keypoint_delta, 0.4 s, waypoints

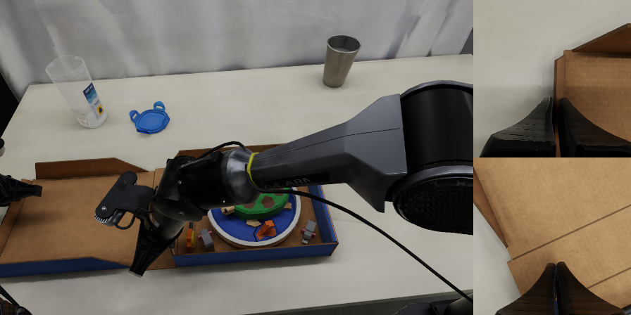R -152 493 223, -39 91 14, 34 0 94, 0. L -467 516 323, -15 90 41, 99 13 7, 5. Camera 548, -1 78 63, 100 2 0

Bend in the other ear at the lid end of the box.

R487494482499500502499500502 L502503500499501497508503498
